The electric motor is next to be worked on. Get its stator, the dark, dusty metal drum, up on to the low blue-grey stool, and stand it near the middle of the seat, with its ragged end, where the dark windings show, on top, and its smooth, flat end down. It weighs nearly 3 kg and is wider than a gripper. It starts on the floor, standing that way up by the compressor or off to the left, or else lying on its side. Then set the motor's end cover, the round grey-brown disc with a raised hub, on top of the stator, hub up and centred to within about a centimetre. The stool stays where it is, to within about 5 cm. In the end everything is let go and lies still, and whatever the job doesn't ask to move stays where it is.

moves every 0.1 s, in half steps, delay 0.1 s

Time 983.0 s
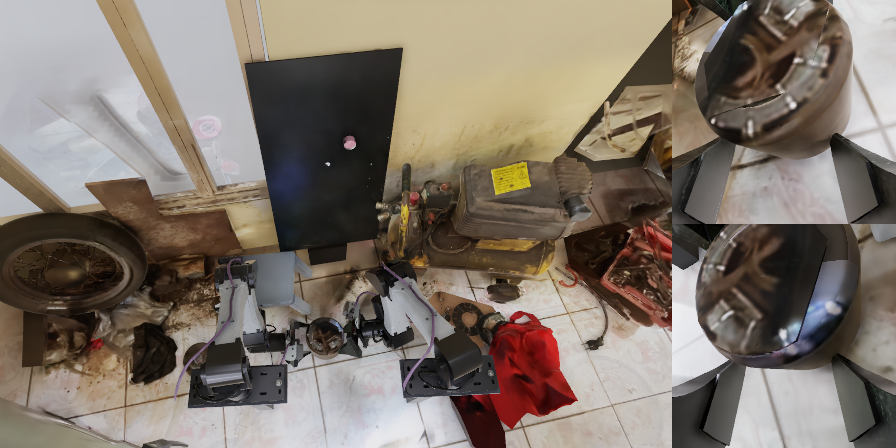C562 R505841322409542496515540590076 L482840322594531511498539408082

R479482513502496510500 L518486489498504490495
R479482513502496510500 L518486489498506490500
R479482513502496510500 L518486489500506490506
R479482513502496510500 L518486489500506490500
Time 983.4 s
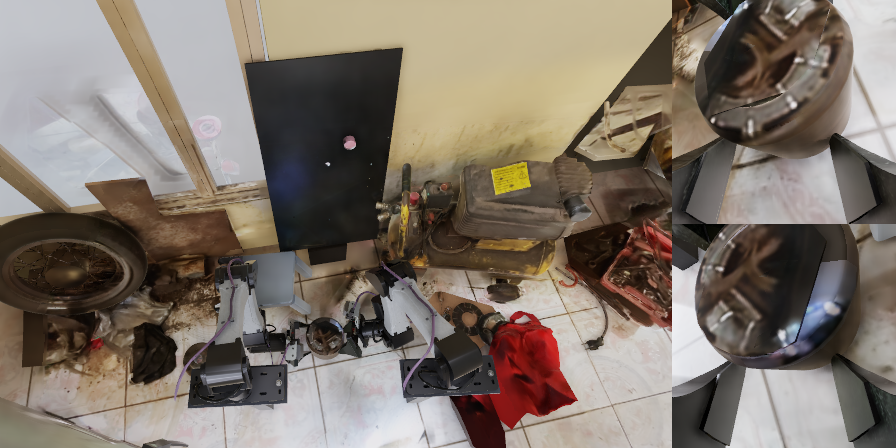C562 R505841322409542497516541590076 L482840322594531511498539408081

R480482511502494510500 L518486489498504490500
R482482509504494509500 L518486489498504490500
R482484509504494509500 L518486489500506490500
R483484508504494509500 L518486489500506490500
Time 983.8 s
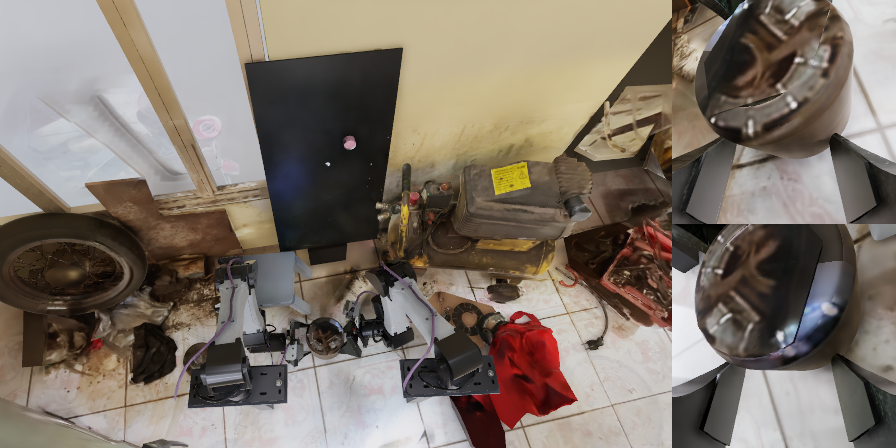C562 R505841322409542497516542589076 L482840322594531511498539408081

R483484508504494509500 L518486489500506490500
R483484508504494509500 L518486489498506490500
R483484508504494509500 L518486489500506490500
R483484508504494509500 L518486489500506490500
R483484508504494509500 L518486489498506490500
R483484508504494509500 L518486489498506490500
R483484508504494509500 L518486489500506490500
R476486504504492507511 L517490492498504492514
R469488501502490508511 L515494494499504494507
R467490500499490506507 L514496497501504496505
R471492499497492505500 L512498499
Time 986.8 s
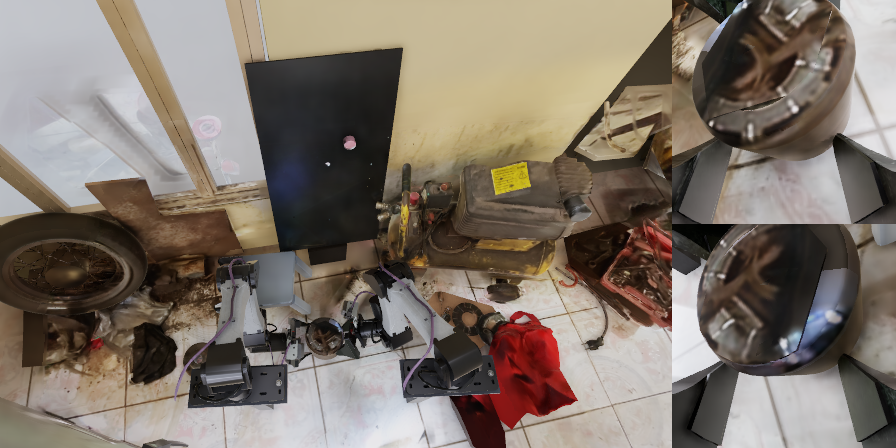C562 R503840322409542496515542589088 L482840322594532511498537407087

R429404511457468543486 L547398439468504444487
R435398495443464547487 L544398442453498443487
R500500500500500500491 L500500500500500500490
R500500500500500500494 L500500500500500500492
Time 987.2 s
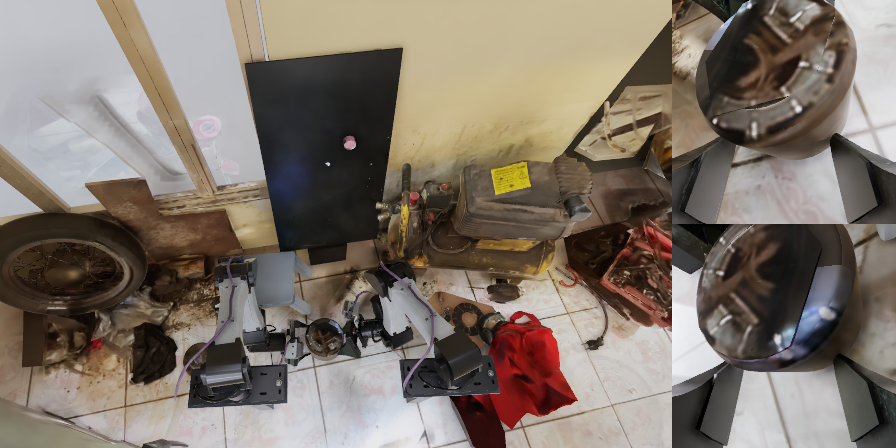C562 R504840322408540494515547587079 L481840321594533510498532405081

R502500508506498499495 L516502498503502497493
R498500511 L516500498503502495494
R498500511 L516500500503502497494
R499498506 L516500500507506496495
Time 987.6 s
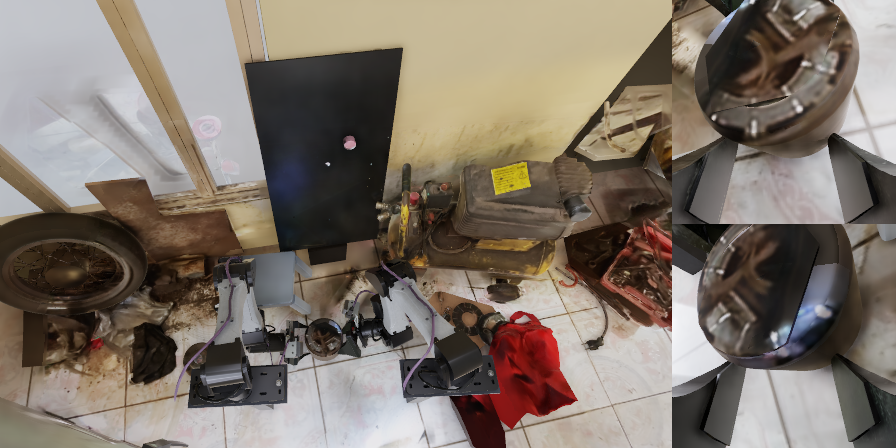C562 R504841322409540494514545588076 L481840321593534511500530405078

R499498506 L516498500507506496500
R499498506 L516498500509506496500
R499498506 L516498500509506496506
R502500508503494495511 L515500501510506498514
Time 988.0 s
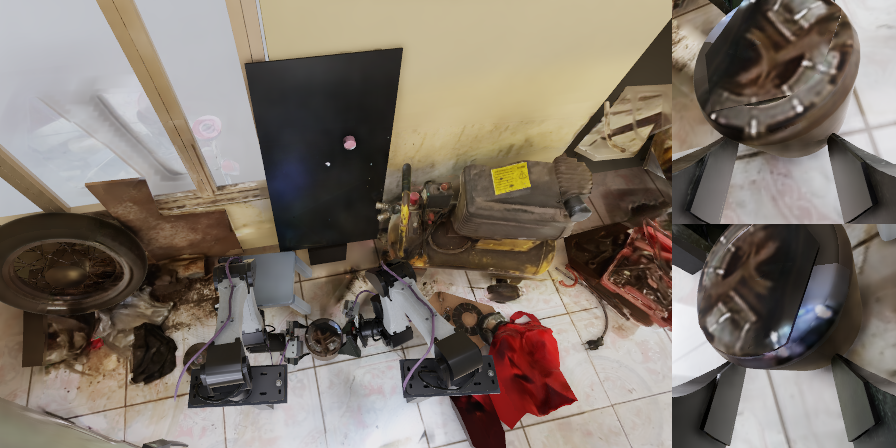C562 R504841322409540494514545588076 L481840321593534511501530404077

R504500509506488490511 L513500501512504499510
R509502510506482484508 L511500502513502501508
R514506509507482480500 L505500503509498502500
R516508508504488483500 L504498501506498501500
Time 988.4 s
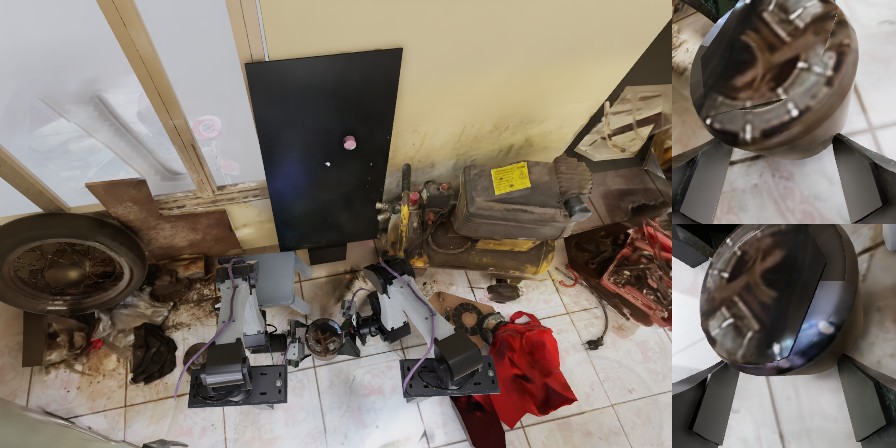C562 R503840322411543488508542590087 L481841321593534512500534406087

R518510506503494485500
R517512504501500487500
R517512504502502489500
R517512504502504489500 L504498501
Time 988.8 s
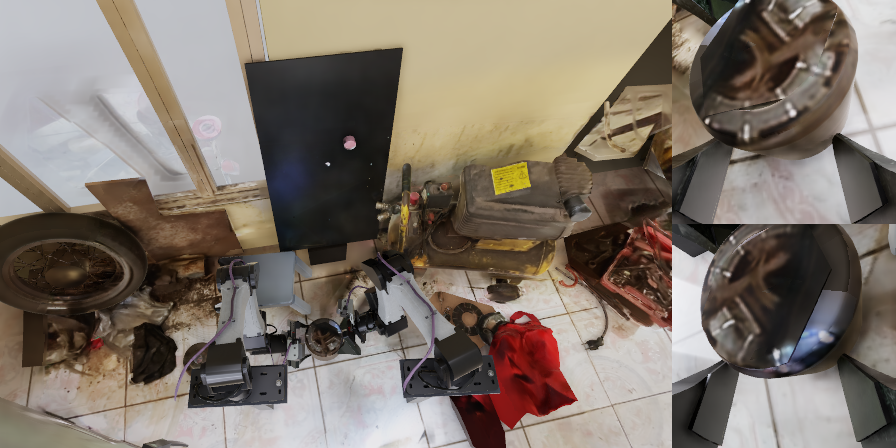C562 R503839323412544485505541591087 L481841321593534513500534406087

R517512504500504490500
R517512502500504490500
R515512501498504490500
R512510499498504492500
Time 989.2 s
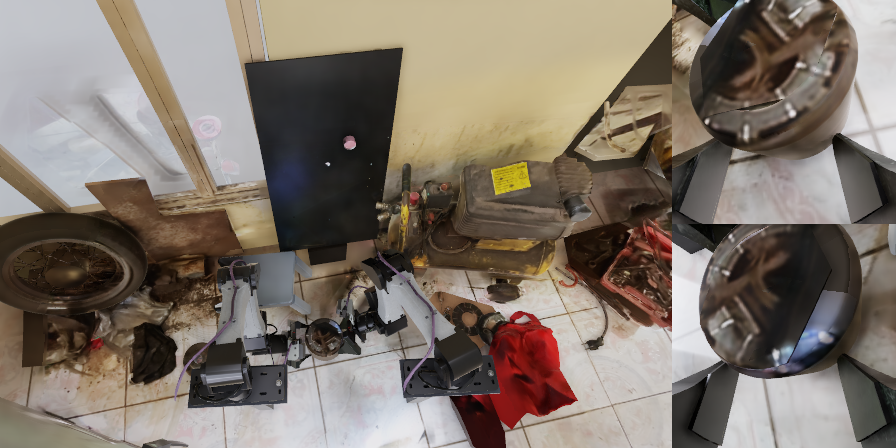C562 R503840323413546485505539592087 L482841321593535513500534406087

R510508498497504495500
R508504498
R505502497
R505500495
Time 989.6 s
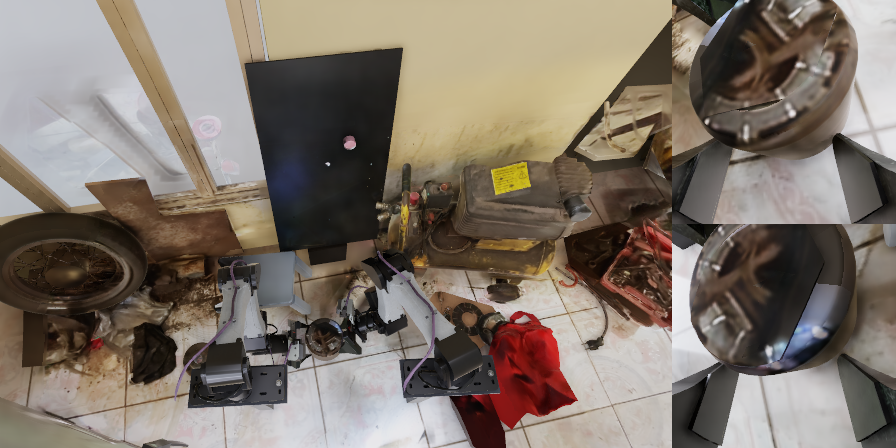C562 R504841324414548486507539592087 L482841321593535513500535406087

R503500495
R501500496
R499500496
R499498496
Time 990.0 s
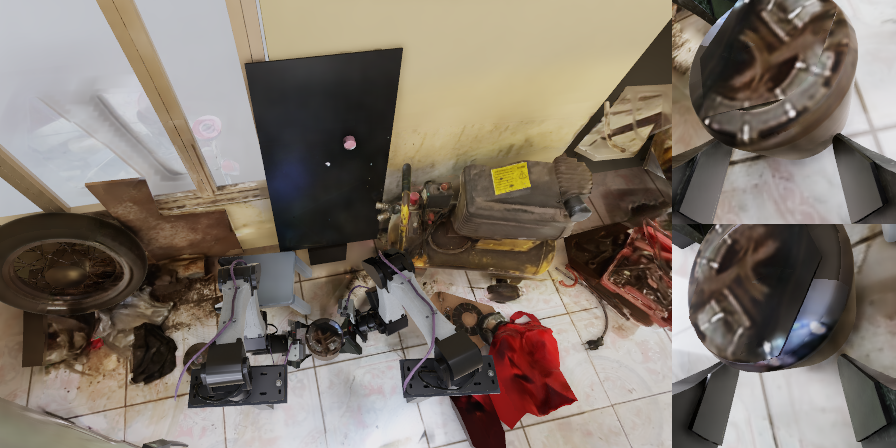C562 R505841324414549486508539592087 L482841321593535513500535406087

R499498496
R499498496
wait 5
R501500494 L494498499
R502500489 L487498499
R502500483 L481500498
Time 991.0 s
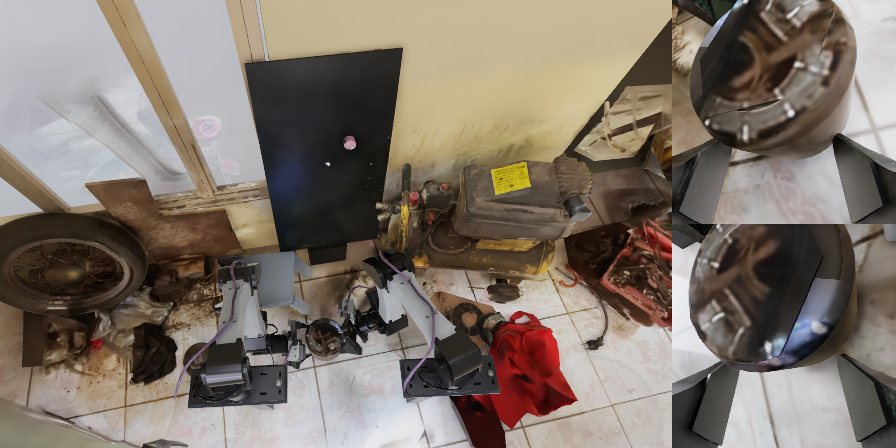C562 R505841323414549486508540591087 L482841321593535513499538407087

R503500485 L485500497491496498500
R500500490 L487500497485496499500
R499500494 L490502500486496501500
R497500495 L488502503486496501500
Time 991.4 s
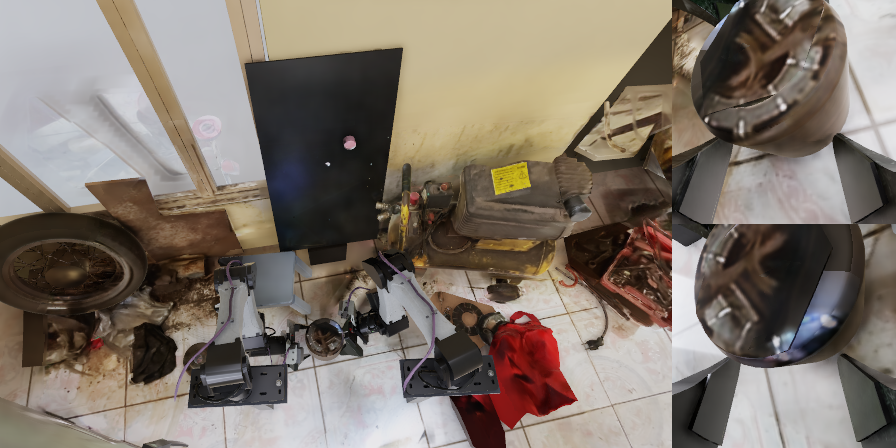C562 R505841322414549485508541591087 L481840320594533513498542409087

R497500495 L490502502484494502500
R497500497 L490502502484494502500
L492502500484496502500
R501502496 L492502502486496503500
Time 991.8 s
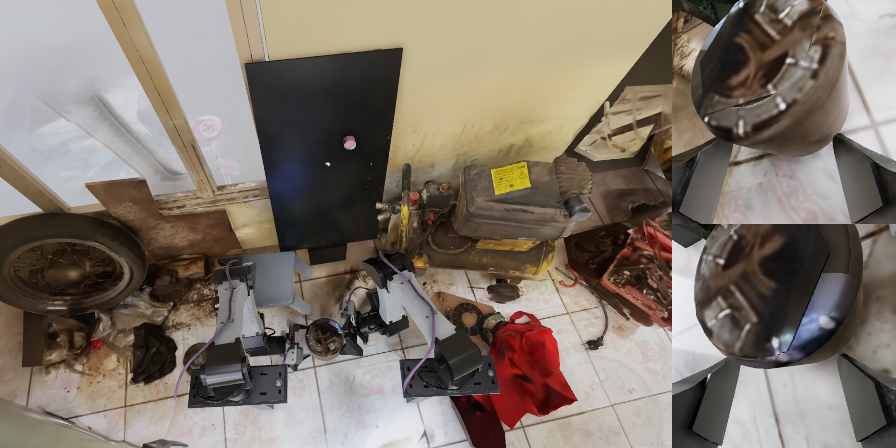C562 R505840322414549486508540591087 L481840320594532513499540408087

R501502494 L493504504488496503500
R502504491 L493504506495498503500
R504504491 L493504506
R504504491 L496504507
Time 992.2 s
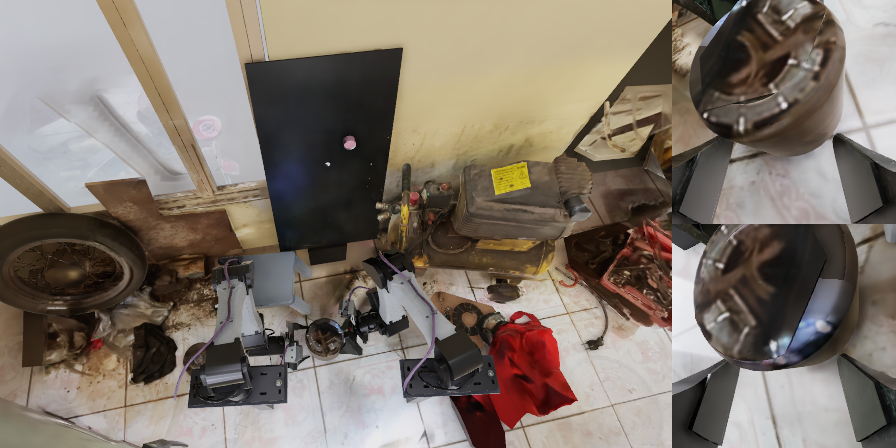C562 R505840323413548487508539592087 L481840319594533512500534406087

R503504489 L496504509
R504504491 L497504511505500503500
R504504491 L498502511507500502500
R503502495 L498500511507500502500
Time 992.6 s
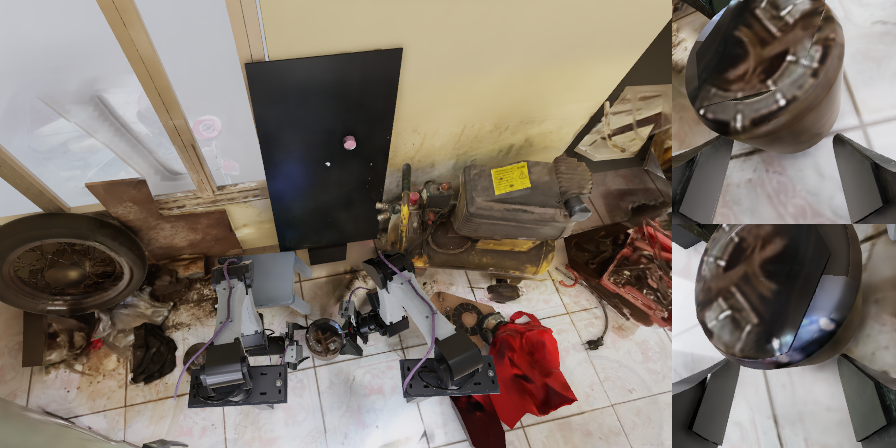C562 R505841322413548486508540591087 L480841319593534512500533405087

L498500511506500501500
L498500509506500501500
L499498506
L499500506
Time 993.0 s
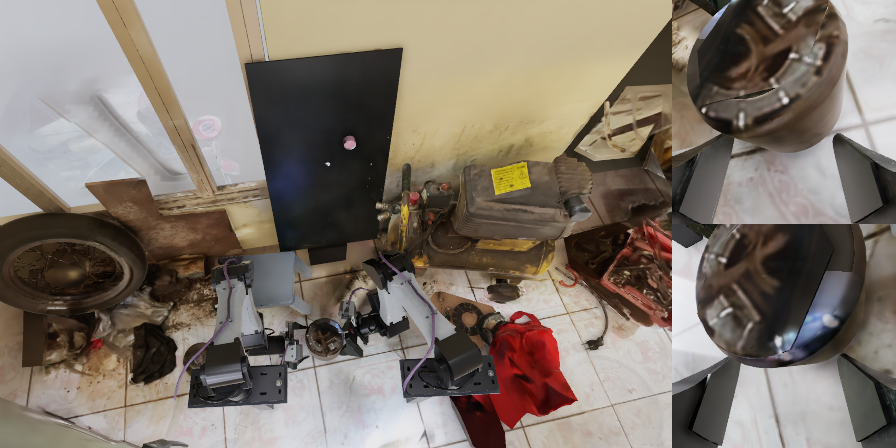C562 R505841322413548486508540591087 L480841320593534512500533406087

L501500504
hold
hold
hold
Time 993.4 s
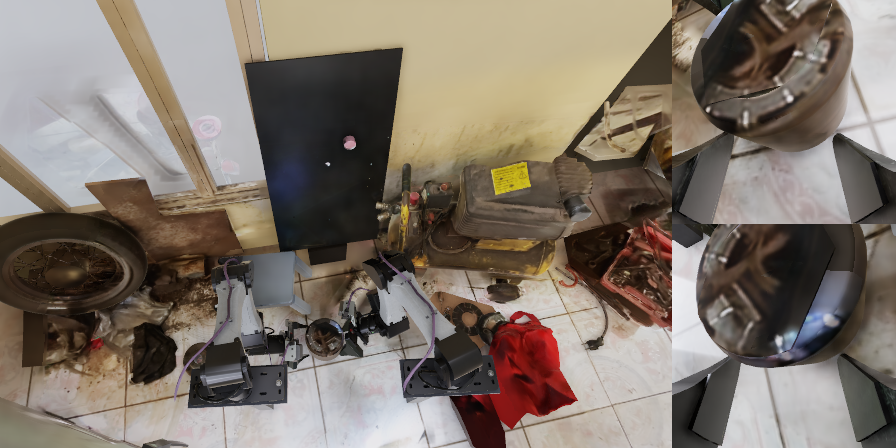C562 R505841322413548486508540591087 L480841321593534513500535406087

hold
hold
R492502500498498499500 L508500500500502502500
R485504499495498497500 L516498500503504505500
R481504498493498498500 L520496499505506505500
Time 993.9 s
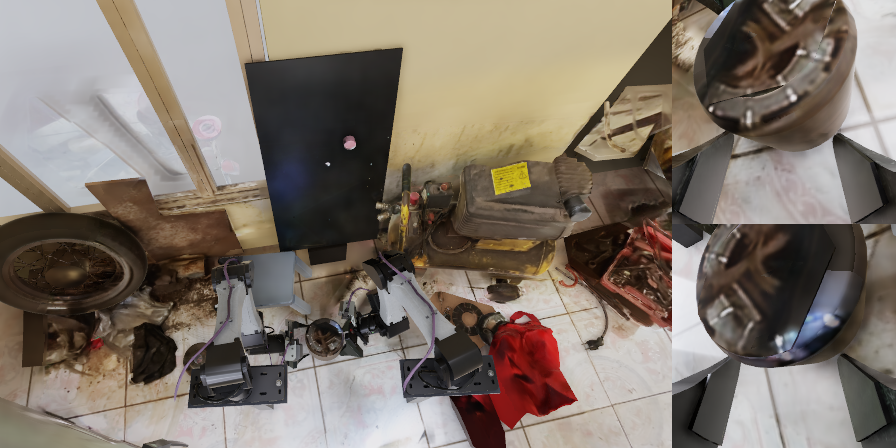C562 R505841321414548486507541591087 L480841322593535513499537407087

R478504503493498498500 L521496495503504505500
R479506505495498497500 L516496496505504503500
R475506506 L517494494508508498500
R472506505498494499500 L518492491509512496500
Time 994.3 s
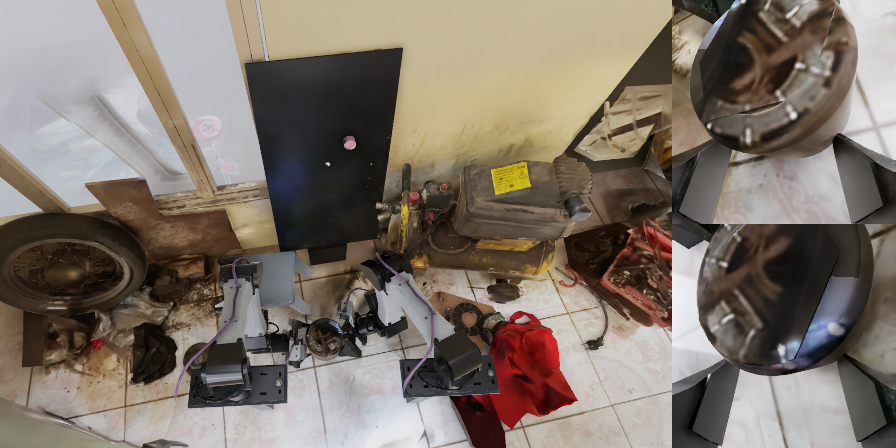C562 R504841321414549485508542590087 L482841321592537512497537407087

R472504503498492500500 L521490487509514496500
R471502501499492502500 L523488486513514495500
R473500498499492504494 L521488487513514495494
R473498498499492504494 L521490487511514493494
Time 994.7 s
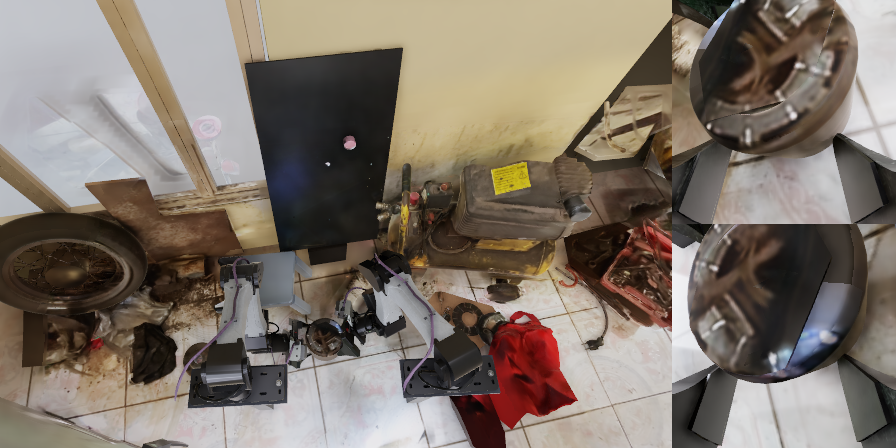C562 R503842322415550485509542590087 L482841321592538512497537407087

R473498500499492504494 L523490484511514493494
R473498498499492502504 L521488487511514493504
R473498498499492502500 L521488487511514493500
R473498498499492504500 L521488487511514493500
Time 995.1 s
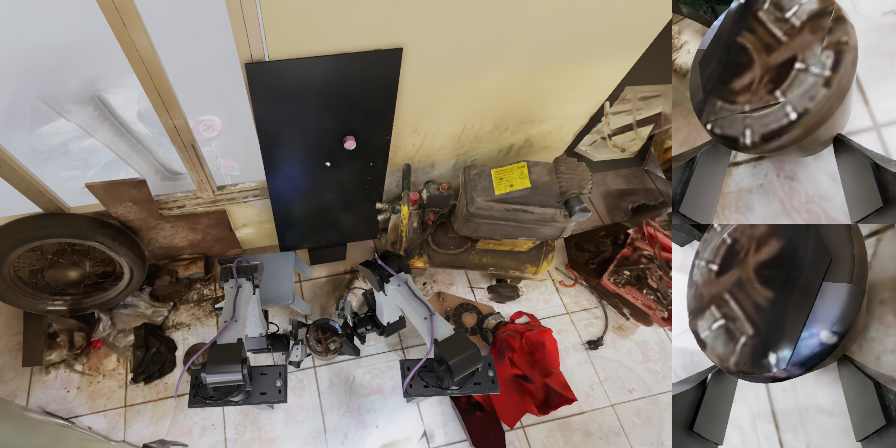C562 R504842322415551485509541591086 L482841321592538512496537407087

R473498498497494505500 L521488487511514493500
R473498498497494503500 L521488487511514493500
R473498498497494503500 L521488487511514493500
R474498496497494503500 L521488487511514493500
R475498498497494503500 L521488487511514493500
R474498496497494503500 L521488487511514493500
R474498496497494503500 L521488487511514493500
R474498496497494503500 L521488487511514493500
R474498496497494503500 L521488487511514493500
R474498496497494503500 L521488487511514493500
R474498496497494503500 L521488487511514493500
R474498496497494503500 L521488487511514493500
R474498496497494503500 L521488487511514493500
R474498496497494503500 L521488487511514493500
R474498496497494503500 L521488487511514493500
R474498496497494503500 L521488487511514493500
R474498496497494503500 L521488487511514493500
R474498496497494503500 L521488487511514493500
R474498496497494503500 L521488487511514493500
R474498496497494503500 L521488487511514493500
R474498496497494503500 L521488487511514493500
R474498496497494503500 L521488487511514493500
R474498496497494503500 L521488487511514493500
R474498496497494503500 L521488487511514493500
R474498496497494503500 L521488487511514493500
R474498496497494503500 L521488487511514493500
R474498496497494503500 L521488487511514493500
R474498496497494503500 L521488487511514493500
R474498496497494503500 L521488487511514493500
R474498496497494503500 L521488487511514493500
R465488508502492508500 L527478485511514485500
R456480523507490513500 L535466481509514477500
R449470535513490520500 L538454478509516469500
R441460545518488524500 L544442477507516461500
R436454550521488526500 L546436477506516457500
R434450557523488527500 L547430474507516453500
R434450557523488527500 L547430474508516455500
R434450557523488527500 L547432474508516455500
R434450557523488527500 L547432474508516455500
R433450555523488527500 L547432474508516455500
R433450555523488527500 L547432474508516455500
R433450555523488527500 L547432474508516455500
R433450555523488527500 L547432474508516455500
R433450555523488527500 L547432474508516455500
R433450555523488527500 L547432474508516455500
R433450555523488527500 L547432474508516455500
R434450557523488527500 L547432474508516455500
R433450555523488527500 L547432474508516455500
R433450555523488527500 L547432474508516455500
R433450555523488527500 L547432474508516455500
R433450555523488527500 L547432474508516455500
R434450557523488527500 L547432474508516455500
R433450555523488527500 L547432474508516455500
R433450555523488527500 L547432474508516455500
R433450555523488527500 L547432474508516455500
R434450557523488527500 L547432474508516455500
R434450557523488527500 L547432474508516455500
R500500500500500500500 L500500500500500500500
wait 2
R493498506500500502504 L504496499
R493496506 L504496499501502498504
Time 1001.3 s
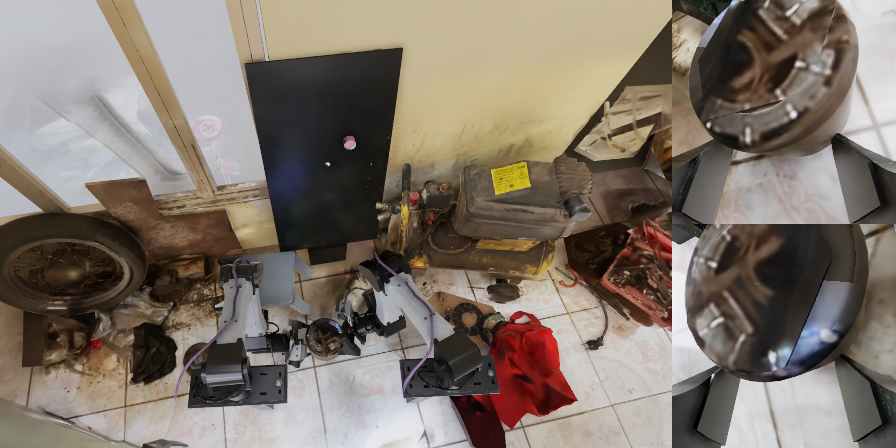C562 R504842322415551485508540591082 L482841321592538512497537407085

R493496506 L504496499
R491496506499500502504 L504496499
R491496506 L504496499
R491496506 L504496499
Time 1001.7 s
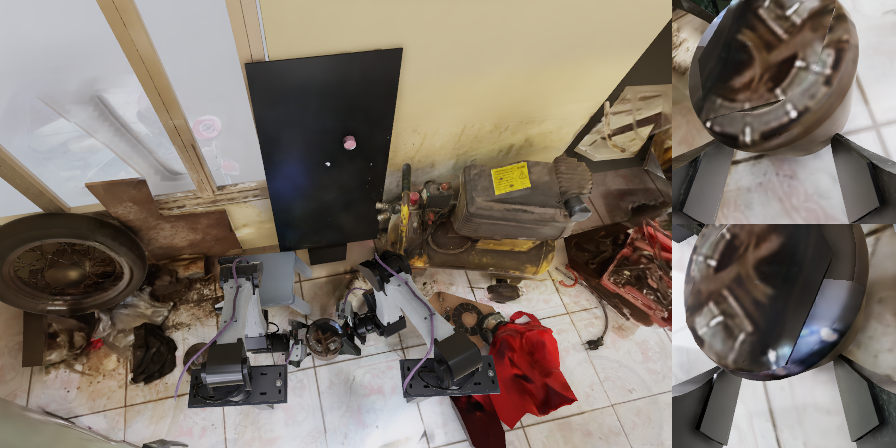C562 R504842322415551486508539592079 L482841321592538512497537407084

R494496501 L504496499
R494496499 L506496499
R480488501496496507500 L516484490503506489500
R466482502497492513500 L529472483505512480500
R448468506497486521500 L539460474507516471500
R431452511499480529500 L550448467510520463500
R416440512499476537500 L557440462510522456500
R403424515501470545500 L561430456511524450500
R401420516501468547500 L561430456511524450500
R397416517502468551500 L561430456511524452500
R395412517503466553500 L561430456511524452500
R393408518503466555500 L561432456511524452500
R391404518501464557500 L561432454509524451500
R391404518501464555500 L561432454509524451500
R393404518503464555500 L561432454509524451500
R393404518503464555500 L560430457511524452500
R393404518503464555500 L560430457511524452500
R393404518501464555500 L561432456511524452500
R393404518501464555500 L561430456511524452500
R393404518501464555500 L561430456511524452500
R393404518503464555500 L561432454509524451500
R393404518503464555500 L561432454509524451500
R393404518503464555500 L561432454509524451500
R393404518503464555500 L560430457511524452500
R393404518501464555500 L561430456511524452500
R393404518501464555500 L561430456511524452500
R500500500500500500500 L500500500500500500500
L500500500
R500506498 L504498499
R498506499 L504496499
R495506495499498502500 L512488497504504491500
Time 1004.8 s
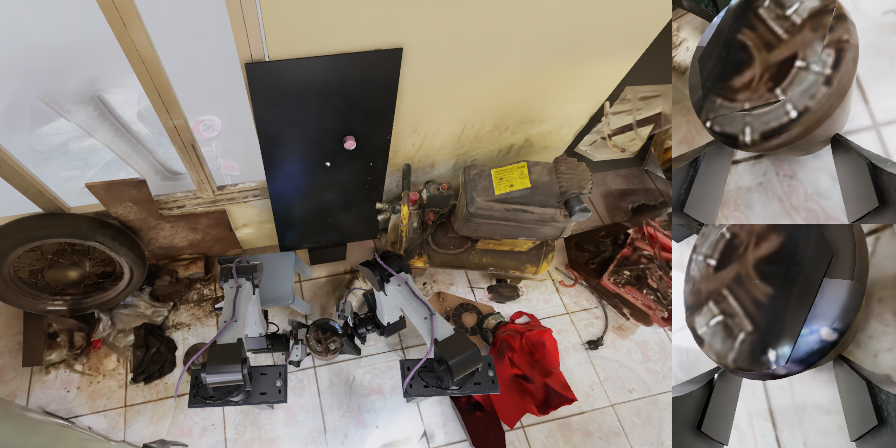C562 R504843322415551486508539592078 L482841321591539512497537407084

R492508492496496501504 L517480496505506486500
R490508492496496501500 L521474495504508483500
R487510491494496501500 L523472492505508480500
R488508493494496501500 L527466491505508478500
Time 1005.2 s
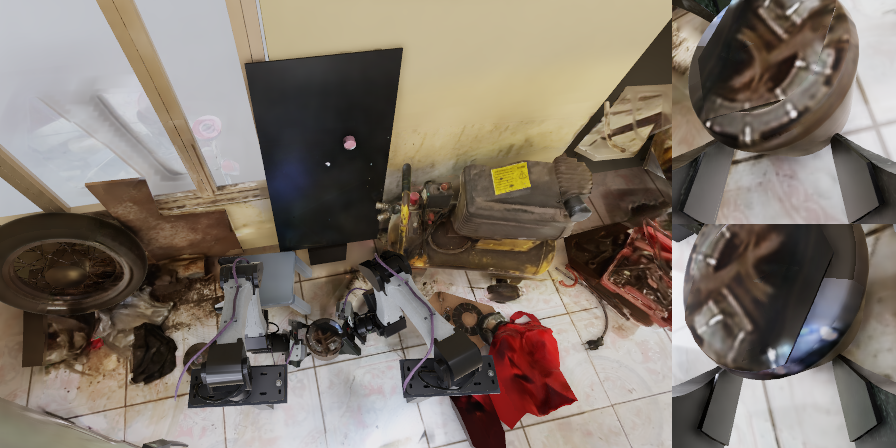C562 R504843322415551486508539592077 L482841321591539512497537407083

R488508493496496501500 L531462491506510474500
R488508493 L532458488507512471500
R488508493 L536452487507512469500
R488508493 L538452487509512467500
R488508493496496501500 L538452487509512467500
R488508493 L536452487509512467500
R488508493 L537452485507512468500
R488508493 L538452487507512468500
R488508493 L536452487509512467500
R488508493 L536452487509512467500
R488508493496496501500 L538452487509512467500
R488508493 L538452487509512467500
R488508493 L536452487509512467500
R488508493 L537452485507512468500
R488508493 L538452487507512468500
R488508493 L536452487509512467500
R488508493 L536452487509512467500
R500500500500500500500 L500500500500500500500
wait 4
R499500496498500500514 L502498500501502498514
R499500496498500500511 L502498500501502498505
